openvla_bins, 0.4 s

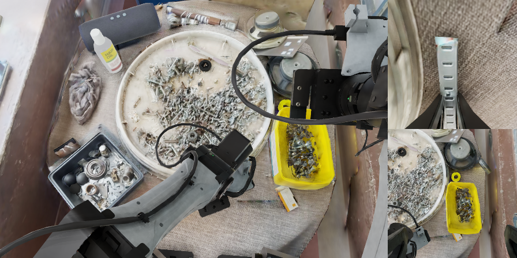R 203 -47 439, 7 -13 99, 100 5 -7, 98. L 29 154 695, 3 36 93, 35 87 -35, 15. Camera 718, -4 -35 -93

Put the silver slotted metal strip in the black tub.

128 128 128 128 128 128 255 132 111 104 135 134 127 0
